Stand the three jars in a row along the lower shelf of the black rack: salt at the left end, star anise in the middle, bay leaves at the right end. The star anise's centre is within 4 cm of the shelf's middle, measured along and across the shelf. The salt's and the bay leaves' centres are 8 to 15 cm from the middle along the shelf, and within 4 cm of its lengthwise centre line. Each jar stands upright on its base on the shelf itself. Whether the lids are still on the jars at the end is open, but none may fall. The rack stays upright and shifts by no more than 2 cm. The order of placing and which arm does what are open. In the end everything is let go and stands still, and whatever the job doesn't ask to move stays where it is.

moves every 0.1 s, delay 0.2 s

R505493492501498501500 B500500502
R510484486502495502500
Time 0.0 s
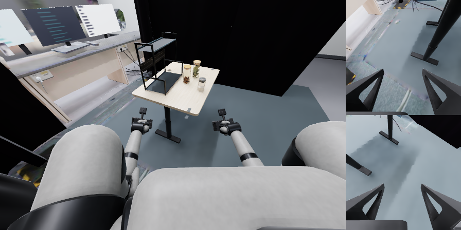C545 R588658383513568572597478504089e579602265 L444653385485565574598522501090e458601268

R520477471503491504500
R527475459503489504500
R528474454502488504500
R524474455502488505500
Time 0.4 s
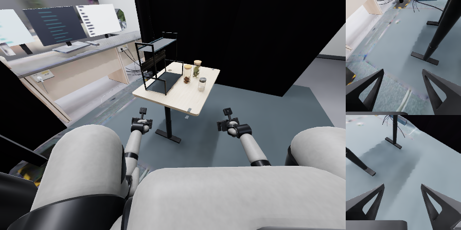C545 R595647374501564577598483513089e587601254 L444653385485565574598522501090e458601268

R521472457503487505500
R520471457504487505500
R519473457504487505500
R519473457504487506500
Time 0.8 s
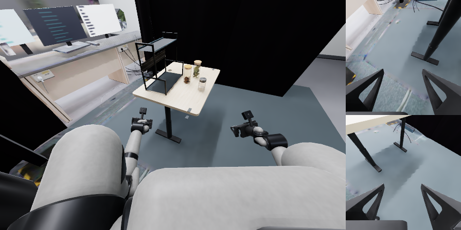C545 R606635357484559579596489528089e596597234 L444653385485565574598522501090e458601268

R519473457503487506500
R519471458504487505500
R519471459504487506500
R522472458504488506500
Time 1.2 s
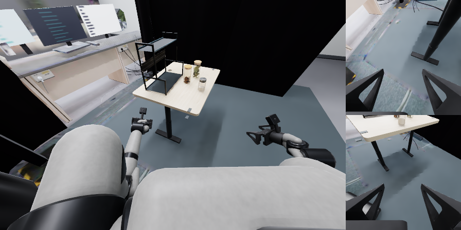C545 R614622340465552578589494544089e597593220 L444653385485565574598522501090e458601268

R522471459504489506500e489503493
R523469460504489506500e490505500
R524469460505489507500
R525465462506489506500
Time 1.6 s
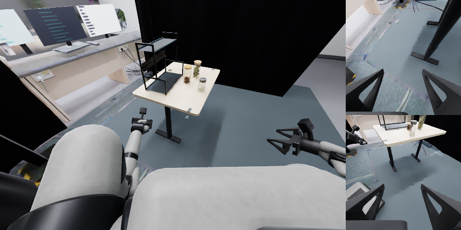C545 R622612324449546573582499557089e595591214 L444653385485565574598522501090e458601268

R513478479504493503500
R504491496502497500500
R497497503
R499497503
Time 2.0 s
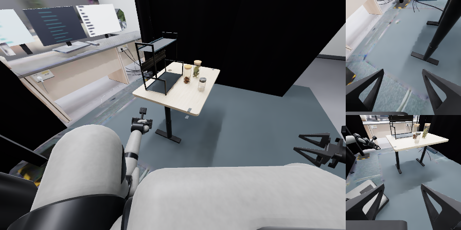C545 R631603311439538569576502565089e595591214 L444653386485565574598522501090e458601268

R499496503
R499496503
R499497502
hold
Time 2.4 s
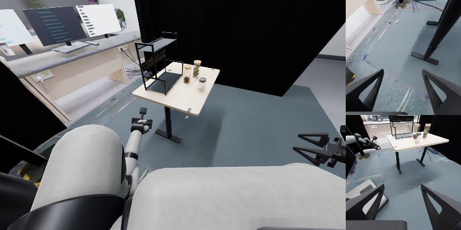C545 R630602312439538569575501566089e595591214 L444653385485565574598522501090e458601268

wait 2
B504499504
B509498508
B514496510
B517495511
B519495512
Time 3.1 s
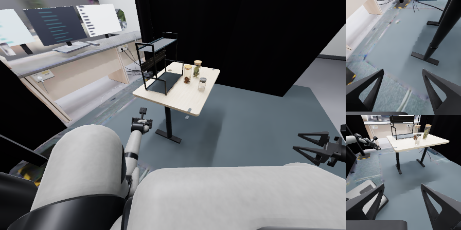C545 R630602313438538569575501566089e595591215 L444653386485565574598522501090e458601269

B519495512
B519495512
B519495512
B519494512
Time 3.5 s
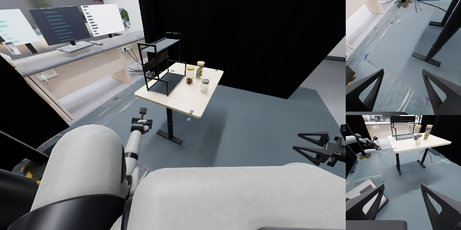C545 R627603316438538568574501567089e593592218 L440654387484565574598522502090e455602270

B519494512
B519494512
B519494512
B519495512
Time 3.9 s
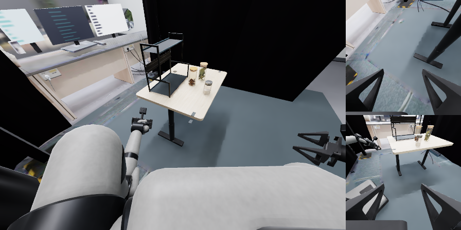C545 R624602316438538568574501567089e590591218 L437653387484565574598522502090e452601270

B519495512
B519495512
B519494512
B519494512
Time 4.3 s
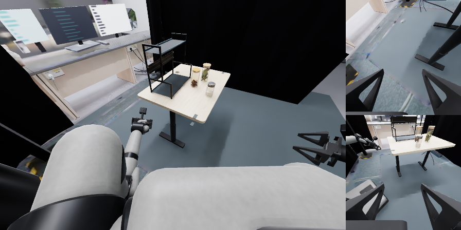C546 R627605314438538569574501567089e593594216 L441656386484565574598522502090e456604269

B518494512
B518495512
B518495512
B519495512
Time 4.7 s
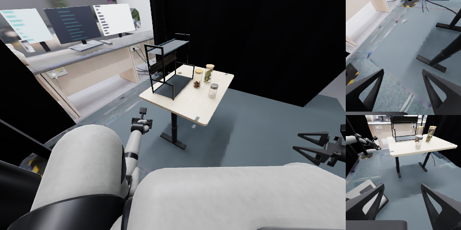C545 R623602319437538568573501568089e591590220 L436653388483565574598522503090e453601271

B519494512
B519494512
B519494512
B519494512
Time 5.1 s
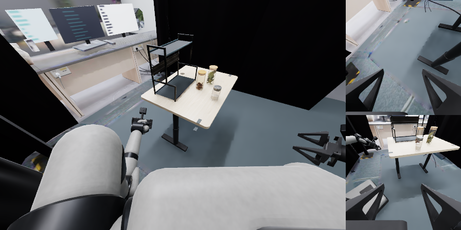C545 R629603320437538567573501568089e597591221 L441654388483565574598522504090e458602271

B519495512
B519495512
B519495512
B519494512
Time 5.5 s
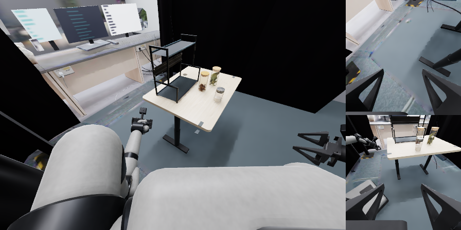C546 R628606312438538569575501566089e593595215 L442657386485565574598522501090e456605268

B518494512
B518494512
B518494512
B519494512
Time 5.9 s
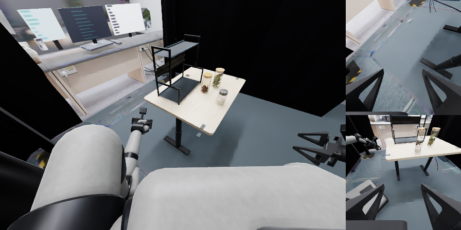C545 R628605316438538569574501567089e594593218 L442656388484565574598522502090e457604271

B519494512
B519494511
B519495511
B519495512
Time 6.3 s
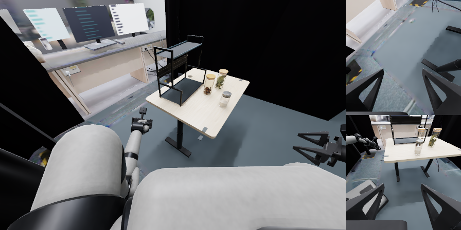C545 R629602317438538569575501567089e595591219 L443653389484565574598522501090e457601272

B518495512
B518495512
B518494512
B519494512
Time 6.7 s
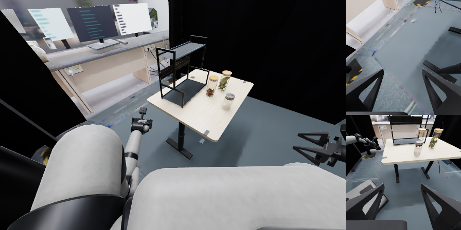C545 R626600312438538569575501567089e591589215 L440652385484565574598522501090e454600268

B519494512
B519494512
B519494512
B519494512
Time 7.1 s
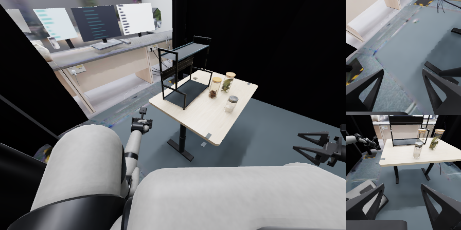C545 R625606315439538569575501566089e590594217 L440657389485565574598522500090e453605272

B519495512
B518495512
B518495512
B518495512
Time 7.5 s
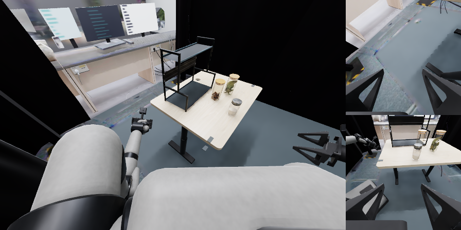C546 R629605312439538569575501566089e594593214 L444656385485565574598522501090e457604268

B519495511
B519495512
B519495512
B519495512
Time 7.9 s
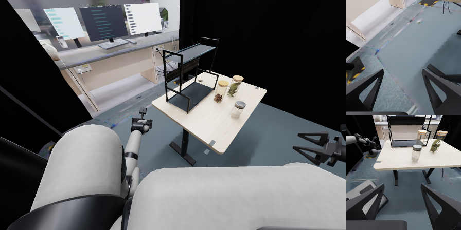C545 R623602313438538569574501567089e589591215 L437653385484565574598522502090e452601268

B519496512
B519496512
B519496512
B519496512
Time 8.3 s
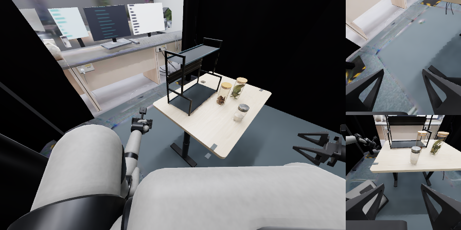C546 R625604311438538569574501567089e591592214 L439655383484565574598522502090e453603266

B519496512
B519496512
B519496512
B519496512
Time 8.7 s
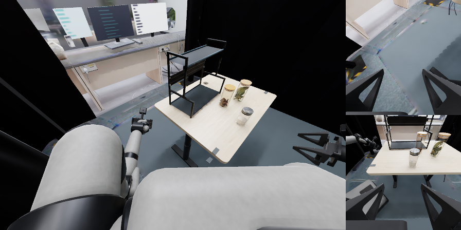C546 R629604313438538569574501567089e595593215 L443655385484565574598522501090e457603268

B519496512
B519496512
B519496512
B519496512
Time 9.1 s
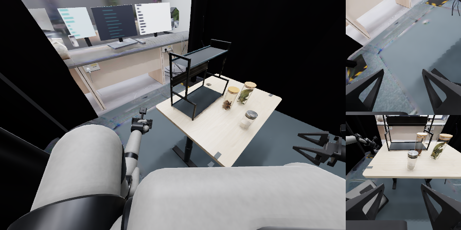C546 R628604314438538569574501567089e594593216 L442655386484565574598522501090e457603269

B519496511
B519496511
B519496512
B520496512
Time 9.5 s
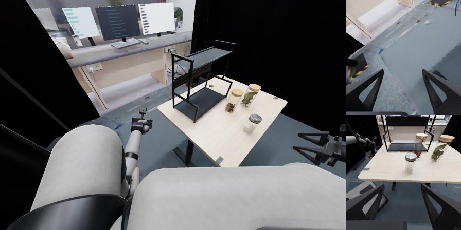C546 R626605313438538569575501566089e591594215 L441656386485565574598522501090e454604269

B520496512
B520496512
B519495512
B519495512
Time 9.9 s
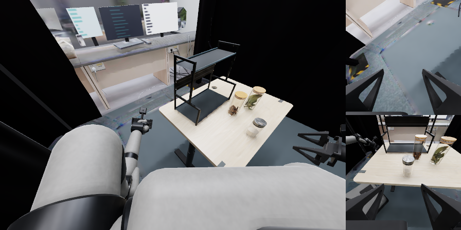C545 R627600317437538568574501567089e594589219 L441651387484565574598522502090e456599270

B519495512
B519496512
B519496512
B519496512
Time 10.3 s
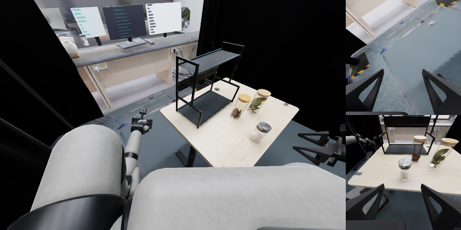C546 R621603308439538570576501565089e585592211 L437654384486565575598522499090e448602266

B519496512
B519496512
B519496512
B514497508
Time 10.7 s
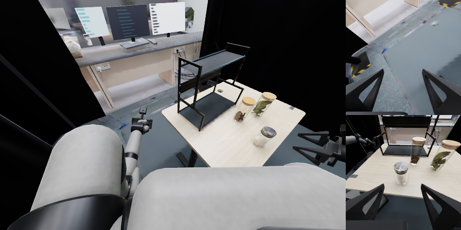C545 R628604313438538569575501567089e594592215 L443655386485565574598522501090e456603269

B510498504
B505499502
hold
hold
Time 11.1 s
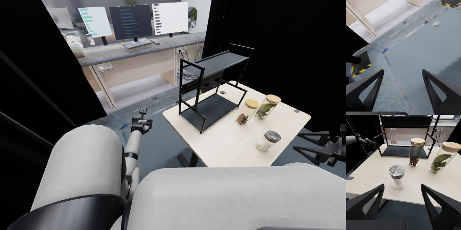C545 R629604312438538569575501566089e594593215 L443655386485565574598522501090e457603269

hold
R489506499
R477511498499499499500
R474519506
R480526511
R483524514
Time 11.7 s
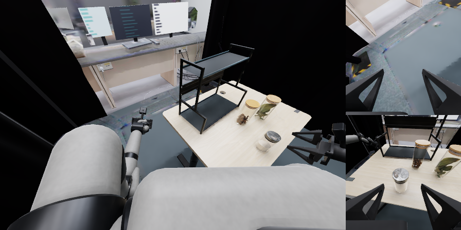C545 R619606312437538568573500568089e589593212 L442654385486565574598522500090e455602268

R484520516
R484520519
R487516516e493510511
R491509513e492510511
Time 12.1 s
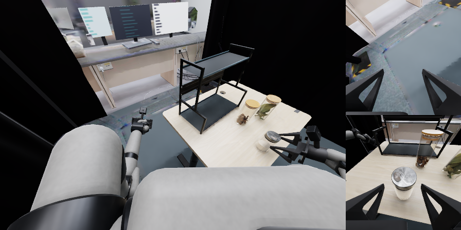C545 R612616318437539567574502567089e587595212 L442654385486565574598522500090e455602268

R497502508501500500460
R499501503500500500460
R501500501500501500460
R501501500499501500460
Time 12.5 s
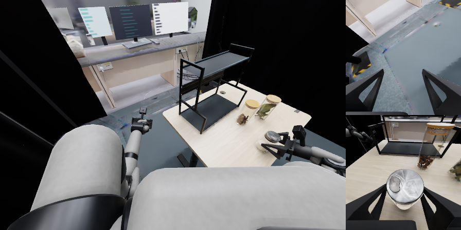C545 R609618321437539568574501568057e585597214 L442654385486565574598522500090e455602268

R502502500499501500460
R501501500500500500460
R501492500
R500483501
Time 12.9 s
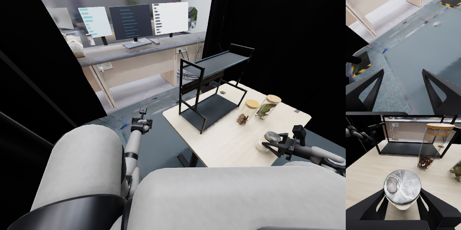C545 R609618321437539568574501568057e585597214 L442654385486565574598522500090e455602268

R493472506
R484467511501498500490
R488477509
R496490505
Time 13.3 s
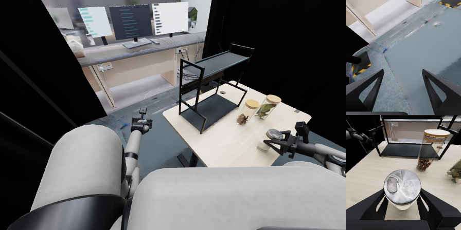C545 R606611322437540567574501568057e586597214 L442654385486565574598522500090e455602268

R501498501
R501498501
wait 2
R500498501
hold
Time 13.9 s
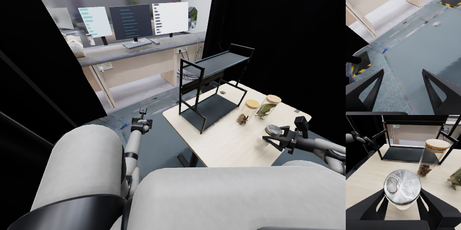C545 R605608323437539567573500568057e586597215 L442654385486565574598522500090e455602268

hold
R489496509500498500490
R477493517500497500490
R467494522501495500490
R468497522501495499490
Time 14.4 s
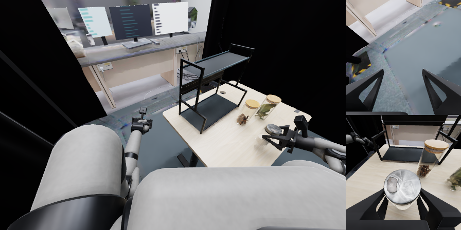C545 R602607327436539566572501569057e587597216 L442654385486565575598522500090e455602268

R471501521500496499490
R471500521500496499490
R470499522500496499490
R471499521500496499490
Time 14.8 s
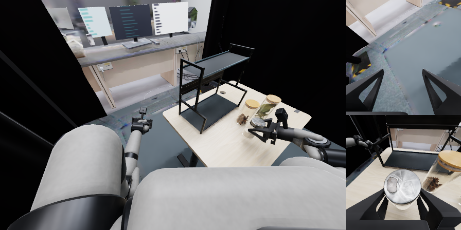C545 R589607335432538563568502573057e590597221 L442654385486565574598522500090e455602268

R471498521501496499490
R471499522501496499490
R471499521501495499490
R472498522501496498490
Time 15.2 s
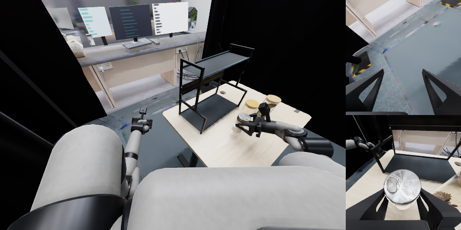C545 R577608344429538559564502577057e593597227 L442654385486565574598522500090e455602268

R472498522501496498490
R472498521500496499490
R473498522501497499490
R473499523501497499490
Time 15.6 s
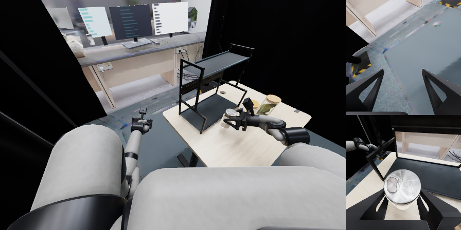C545 R565608352425538554559502581057e595597236 L442654385486565574598522500090e455602268

R472498521501497499490
R473497522501498499490
R472497522e502495527
R473497521501498499490e500495525
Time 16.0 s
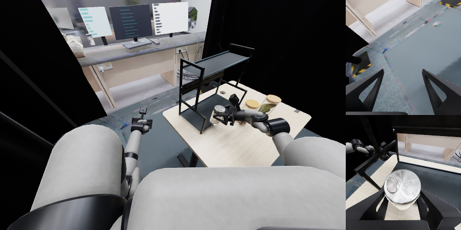C545 R555609359424539551556502583057e596596244 L442654385486565574598522500090e455602268

R476499519
R479499517
R481499515
R487499509
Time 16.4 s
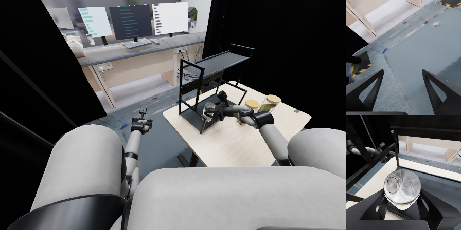C545 R545609366423540550555502584057e596595254 L442654385486565574598522500090e455602268

R491502507
R493506506
R492507505
R492503504
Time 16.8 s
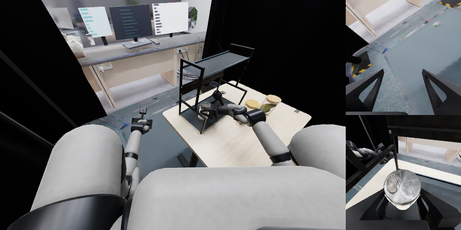C545 R541612370423541550555503583057e594595257 L442654385486565574598522500090e455602268

R492499505503500501490
R494501504
R495503502
R496504502
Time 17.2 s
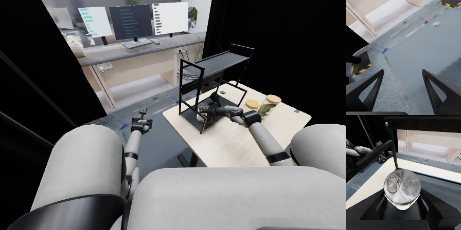C545 R539615371424540550556503583057e593596258 L442654385486565574598522500090e455602268

R496502501
R496501500501499500522
R497501500501499500522
R497501500501499500520
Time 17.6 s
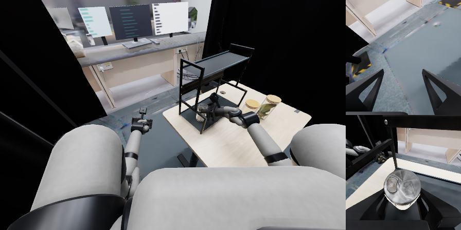C545 R539615371423540551556502583057e592596258 L442654385486565574598522500090e455602268

R497501500
R497500500
R498500499
hold
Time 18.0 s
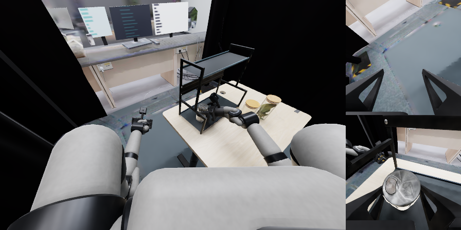C545 R539616372423539551556502583077e592596258 L442654385486565574598522500090e455602268

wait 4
R505499496
R511498492
R521496486
R526499480
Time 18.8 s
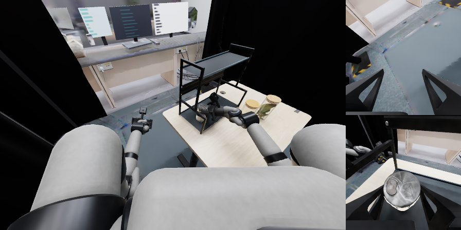C545 R540614371423538551556500583077e593596257 L442654385486565574598522500090e455602268

R528495479499500500513
R527490479499500500513
R523490482499500500508
R522480485498502500500
